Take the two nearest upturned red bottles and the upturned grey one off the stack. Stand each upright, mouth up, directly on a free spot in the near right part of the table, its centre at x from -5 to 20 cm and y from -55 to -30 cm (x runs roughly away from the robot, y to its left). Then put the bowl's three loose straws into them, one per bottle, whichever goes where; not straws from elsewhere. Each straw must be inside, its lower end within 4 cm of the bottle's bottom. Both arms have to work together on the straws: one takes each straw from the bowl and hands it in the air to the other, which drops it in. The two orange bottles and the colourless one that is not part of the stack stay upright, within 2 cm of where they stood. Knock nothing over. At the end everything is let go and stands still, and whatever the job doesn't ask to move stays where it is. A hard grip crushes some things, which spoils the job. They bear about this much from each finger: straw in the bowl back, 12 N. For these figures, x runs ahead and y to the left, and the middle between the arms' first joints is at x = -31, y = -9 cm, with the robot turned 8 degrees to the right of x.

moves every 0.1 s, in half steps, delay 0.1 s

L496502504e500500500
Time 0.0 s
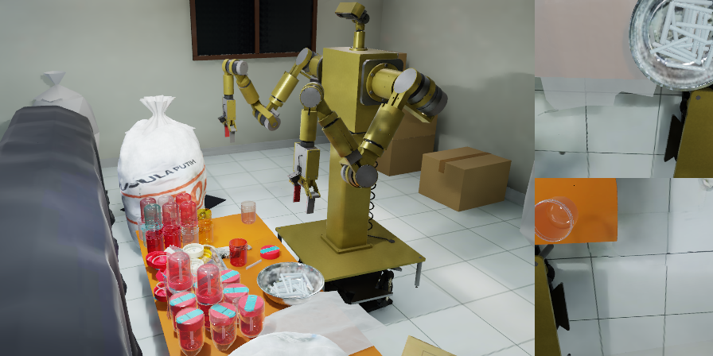C520 R452654796499600503467497594085e490625821 L526652589496600499461500592085e573624595

L484514518506498500500e500504506
L467524535510494502500e500506511
L454534553515492502500e498508515
L443544571521490502500e499512520
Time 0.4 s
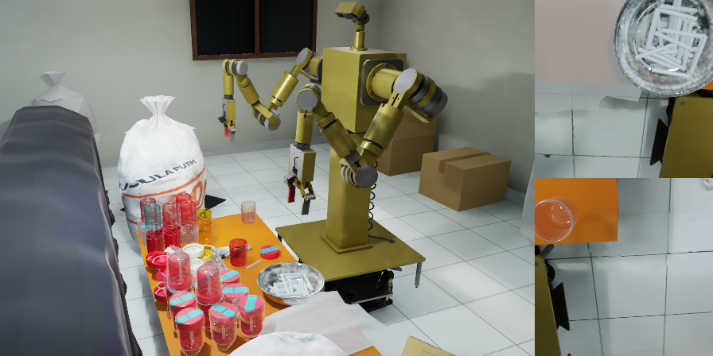C520 R452654796499600503467497594084e490625821 L521654593494600504458494591084e573624596

L435552589527486503500e499514523
L432558606531482501500e500514524
L430560622534478499500e500516527
L431560634537474496500e497516530
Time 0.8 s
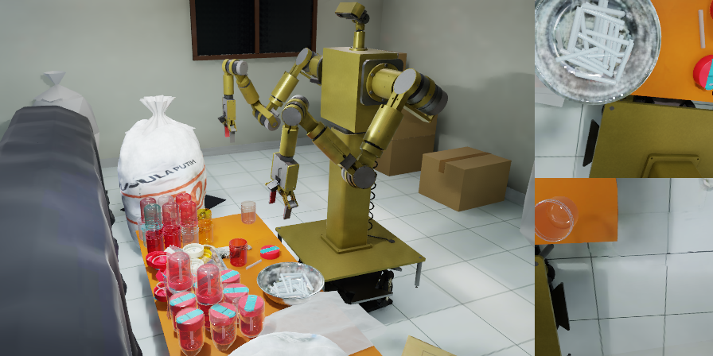C520 R452654796499600503467497594084e490625821 L506665613489597523447475581084e573627600

L433558643541470492500e499516531
L436556649544464489500e500516533
L438550652546462485500e501516534
L444546646548460481500e500514535
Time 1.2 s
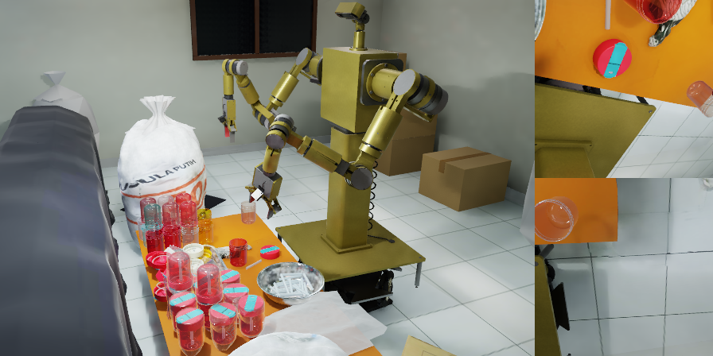C520 R452654796499600503467497594084e490625821 L490676643485585550427456553084e573630606

L446542639546458476500e500514535
L451540630544456474500e500512535
L454536618542456472500e501512534
L459538603540458469500e502512531
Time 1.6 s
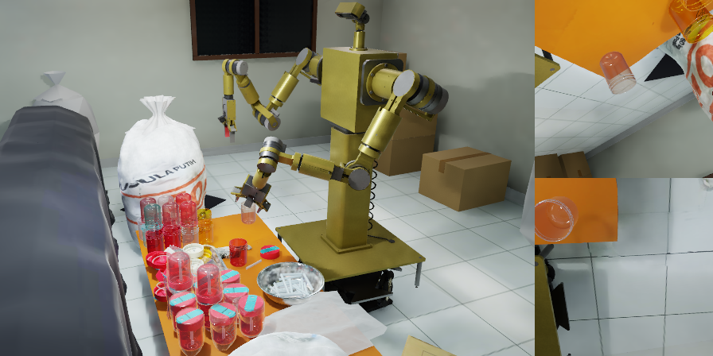C520 R452654796499600503467497594084e490625821 L478683671477567570409460509084e573632613

L461538588535460470500e500508530
L464536574531462472500e503510527
L473536560527466473500e503508524
L478534547522470477500e503508521
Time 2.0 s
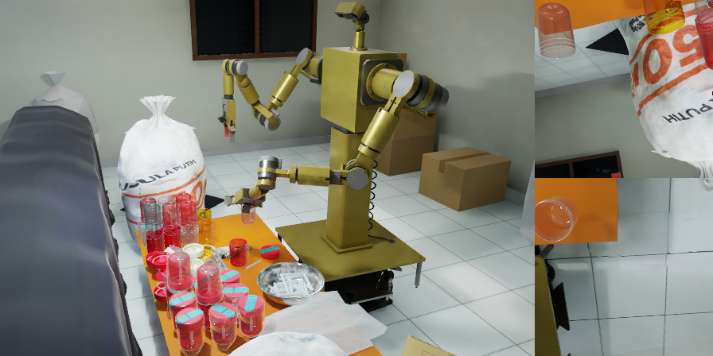C520 R452654796499600503467497594084e490625821 L468690688467554578406483471084e573634618

L484530536518476481500e502506520
L490524525513484485500e499502514
L496516517506492492500e498500510
L502508509e500502506
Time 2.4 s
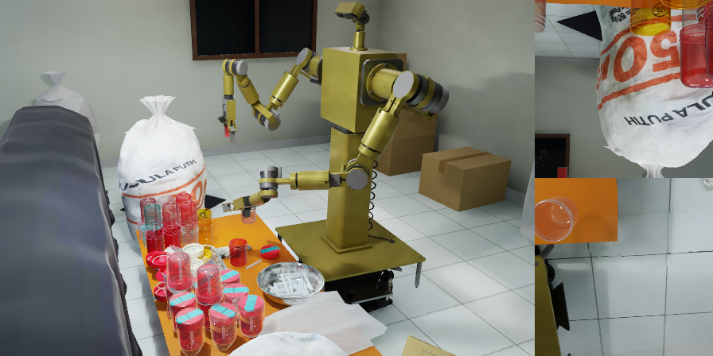C520 R452654796499600503467497594084e490625821 L465695693460549578411499455084e573635621

L504504507
L503504506
L503502506
L504502504
L504504504
L501502504
hold
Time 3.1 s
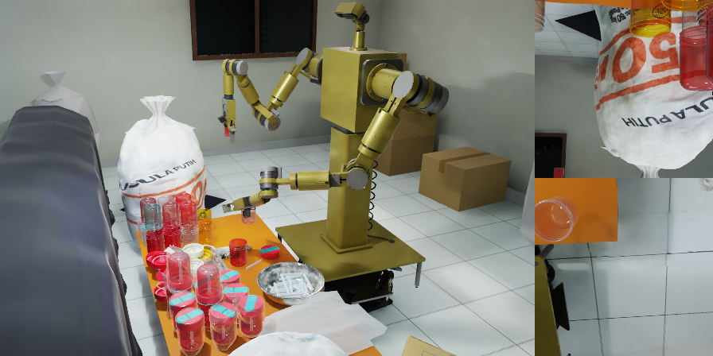C520 R452654796499600503467497594084e490625821 L465696694460549578411500454084e574635622

hold
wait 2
R496504496e501502499
R488516484500504503500e506506497
R477532466498510507500e512512492
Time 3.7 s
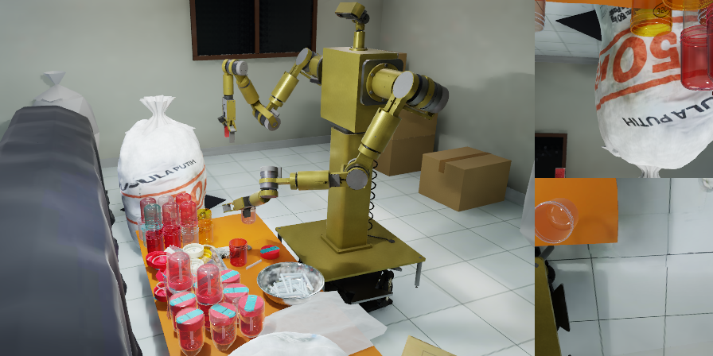C520 R451655795498600503467497594084e491625821 L465696695460549578411500454084e573635622

R467548452497514511500e519520488
R457560442497514514500e523524484
R450568434498516518500e529526481
R444574427499514523500e532528479
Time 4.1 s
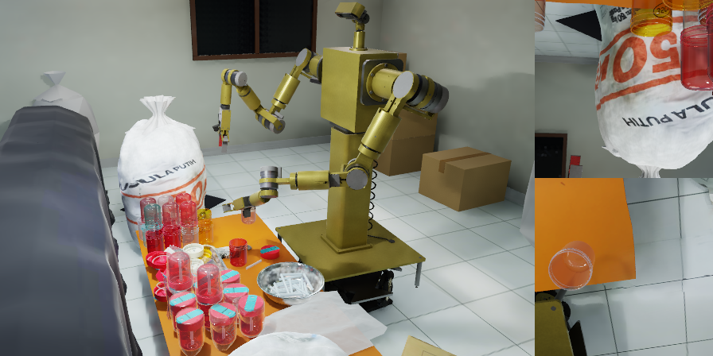C520 R443665784488599501478497597084e495629818 L465696695460549578411500455084e573635622

R441578421497510527500e536530477
R444574416496508528500e542532478
R449568409496502531500e543530476
R455560400496496534500e546530476
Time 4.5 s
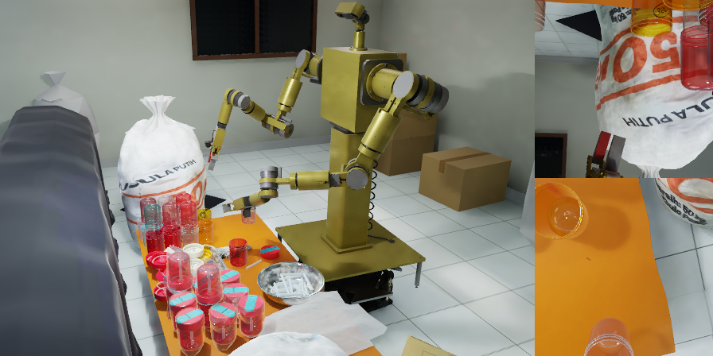C520 R429680767467594500486496599084e503635814 L465696695460549578411500455084e573635622

R466550392493492534500e548528478
R481538385492486532500e546524479
R495528382492482529500e543522479
R509520383492480527500e542518481
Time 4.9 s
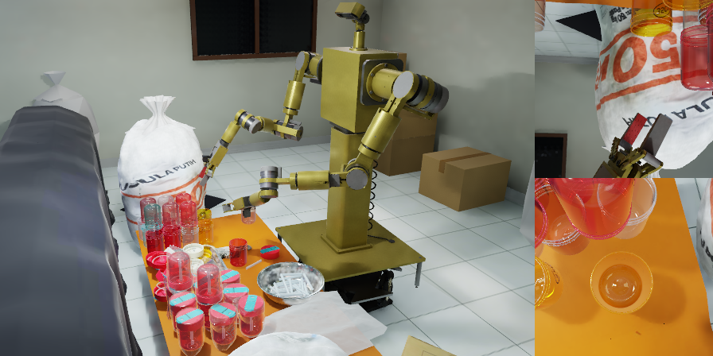C520 R421689743445583491480497598084e512640809 L465696695460549578411500455084e573635622

R520512392491480522500e537516485
R524506408491482517500e530512489
R523504430492486512500e522508491
R516502458495492507500e512504495
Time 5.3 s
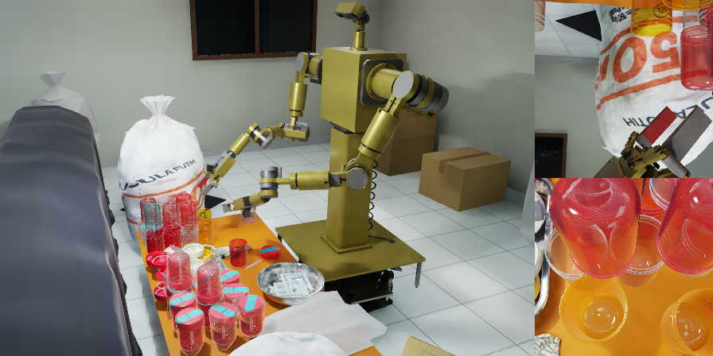C520 R424691722435572478467500594084e519643806 L465696695460549578411500455084e573635622

R508502485e503500497
R500500497
hold
hold
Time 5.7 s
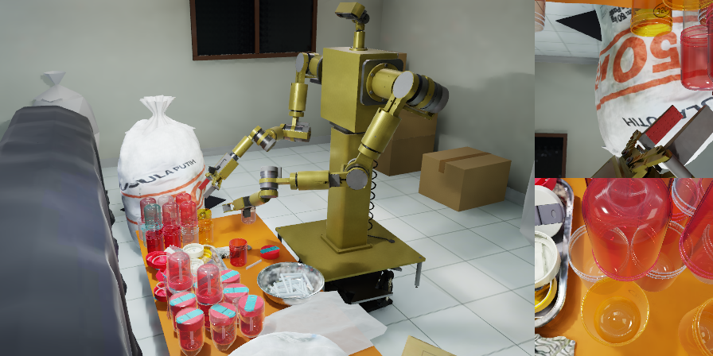C520 R426691718434571475465500594084e520644806 L465696695460549578411500455084e573635622

hold
R493508498
R486514497
R483516496
R480516496e472488504
R480516496e470488506
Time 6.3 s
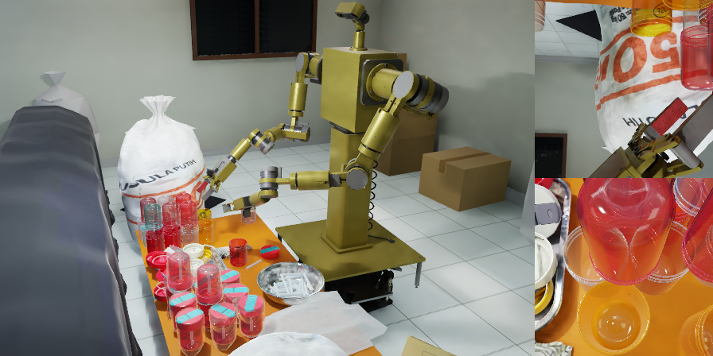C520 R424694717434571475465501594084e518643805 L465696695460549578411500455084e573635622

R479516498
R482516495
R483516496
R482516495
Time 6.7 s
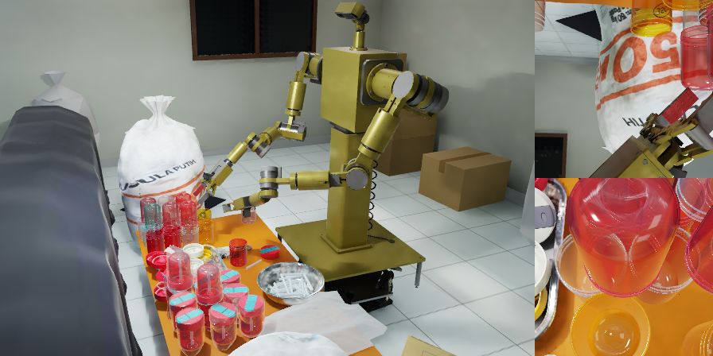C520 R420698717434571475465500594084e514641805 L465696695460549578411500455084e573635622

R482516495e475486499
R483516494e473486500
R482516495
R482516495
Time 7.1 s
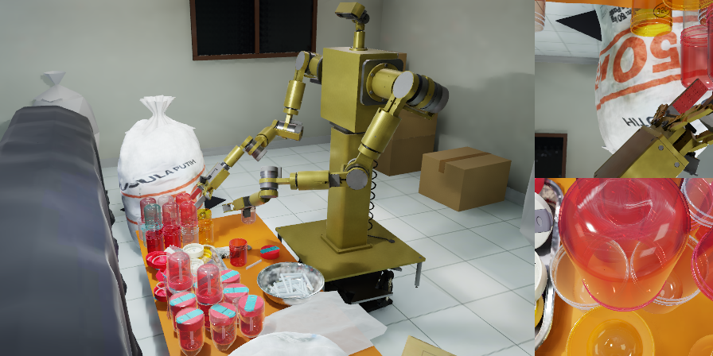C520 R416702715434571475465500594084e510639804 L465696695460549578411500455084e573635622

R483516496
R483516494
R483516494
R489508497e482488498
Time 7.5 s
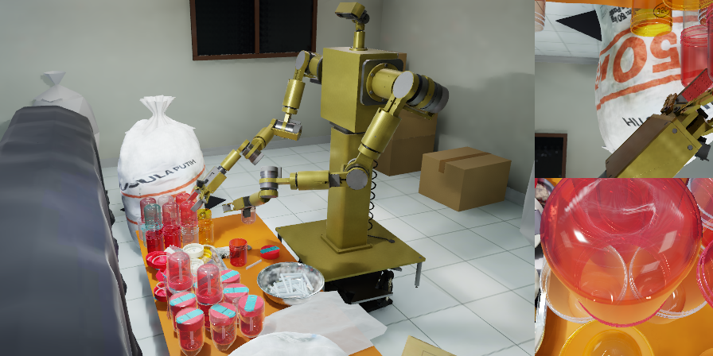C520 R413706714434571475465500594084e508637803 L465696695460549578411500455084e573635622

R496504498e483490502
R496504501
R497502500501500501479
R499500499500500500479
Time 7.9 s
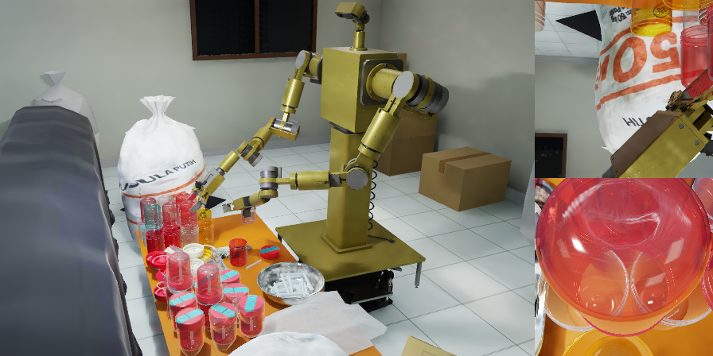C520 R412707714434571475465500594082e506636802 L465696695460549578411500455084e573635622

R500500500500500500484
R500500500500500500495
R500500500500500500495
R500500500500500500495
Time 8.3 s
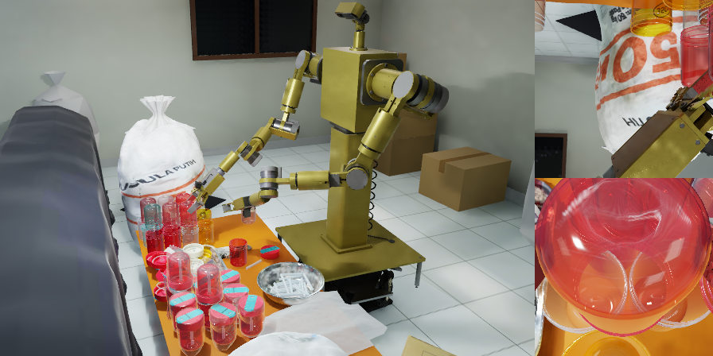C520 R411706714434571475465500594068e506636802 L465696695460549578411500455084e573635622

R500500500500500500505
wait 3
R507490502
R513482505
R513478505
R513480505
R514480503
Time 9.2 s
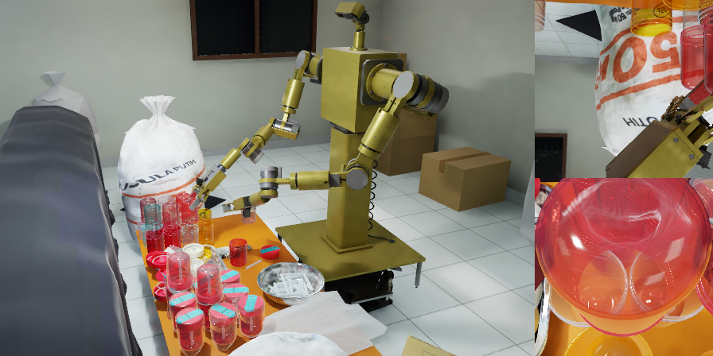C520 R413702714434570475465500594068e507637804 L465696695460549578411500455084e573635622

R514480503
R513480505
R513478505
R508488503
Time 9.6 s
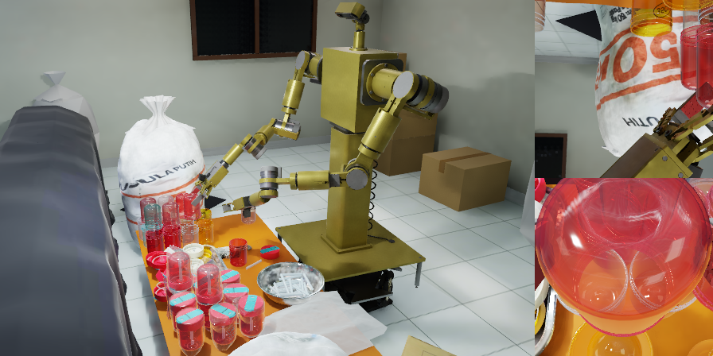C520 R416698715433570475465500594068e508638806 L465696695460549578411500455084e573635622

hold
hold
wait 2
R503502497497498500500e501502507
R518510487489492500500e507510529
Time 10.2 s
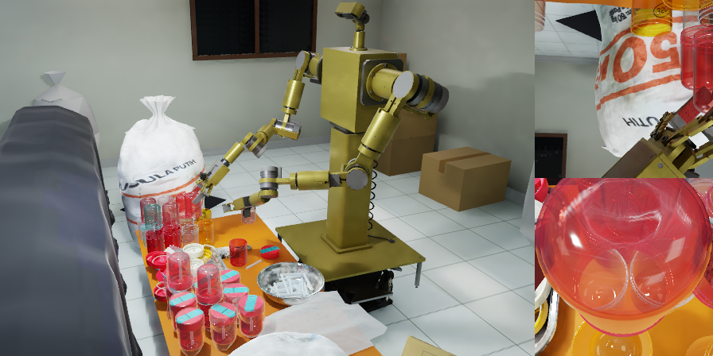C520 R417697715434570475465501594068e508638808 L465696695460549578411500455084e573635622

R539518475479484498500e515518557
R565522470472478496500e521522579
R590518468465474494500e527520595
R614510471465472491500e531516599
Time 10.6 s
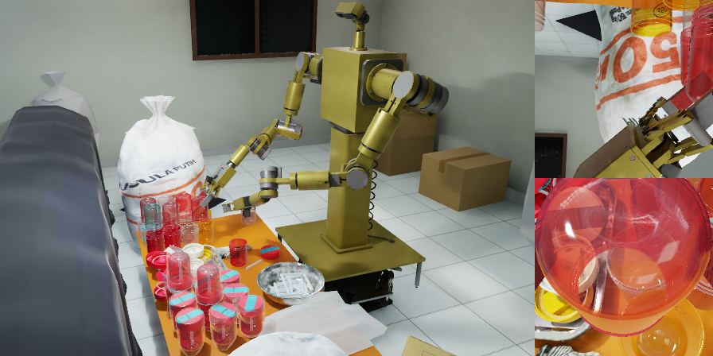C520 R427699709440565454453518586068e511641819 L465696695460549578411500455084e573635622

R628500477467472487500e530508595
R625492483469474487500e526502585
R605490493478478488500e521498567
R567492499486486491500e512496540
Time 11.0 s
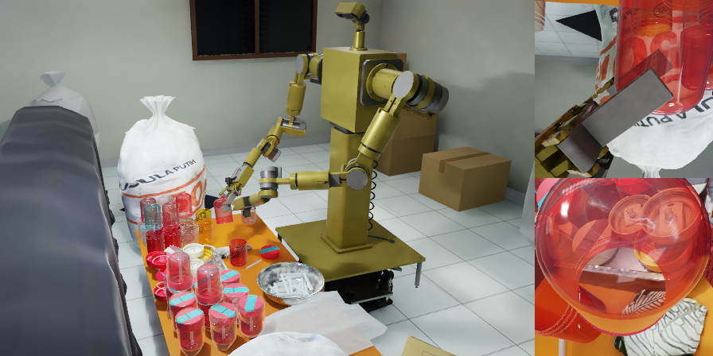C520 R453698703457555428440542568068e517643837 L465696695460549578411500455084e573635622

R525496501494496497500e505498517
R504502502
hold
hold
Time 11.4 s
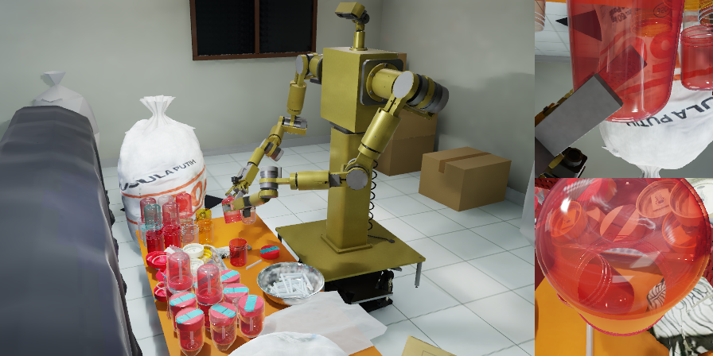C520 R458697703461553425438546564068e518643841 L465696695460549578411500455084e573635622

hold
R505494493
R508488485
R509484481
R508486482
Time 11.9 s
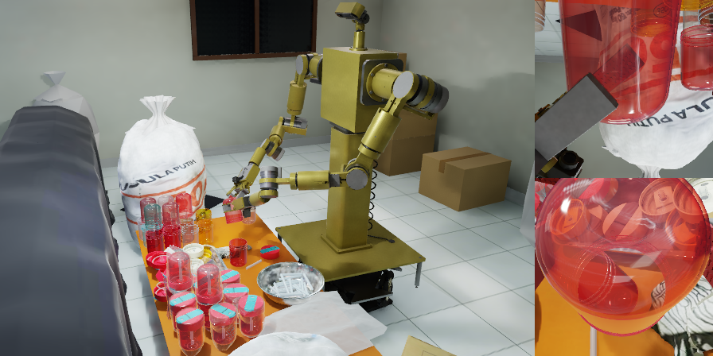C520 R460697702461553425439546564068e519643840 L465696695460549578411500455084e573635622

R508486482e521512481 Le498496480
R509486481e526514478 Le497494479
R511488479497502497500 L502504496
R509488481
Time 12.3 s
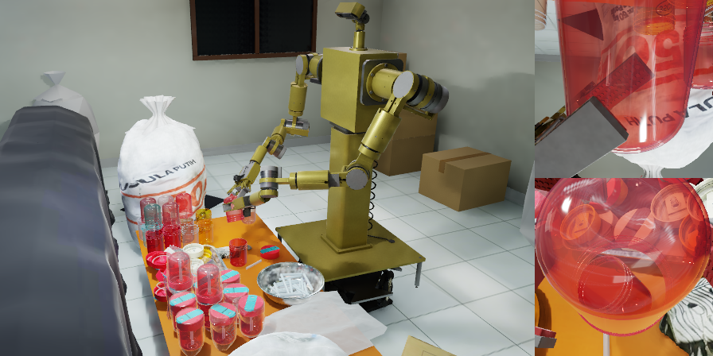C520 R461693697461553425438546564068e521645836 L465695695460548578411500455084e573635620

R511488482
R511488482
R509488481e524510478 Le497494481
R509488481e529512476 Le497494481
